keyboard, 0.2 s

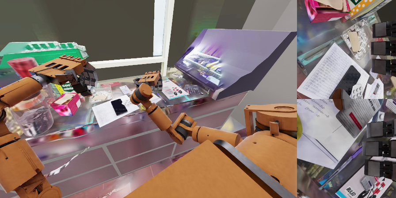R 2 432 662, 4 100 -8, -94 1 -34, 48, tips -130 -49 135, -152 -109 130, -125 -134 130, -102 -160 117. L -319 271 430, 0 100 0, -55 0 84, 69, tips -133 53 134, -162 133 129, -138 161 128, -111 184 116. Base. Head -28 38. Camera 472, 0 61 79, 100 0 0

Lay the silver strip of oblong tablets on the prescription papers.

R> d1 f13 x1 L> x1 B 0 0 0.1
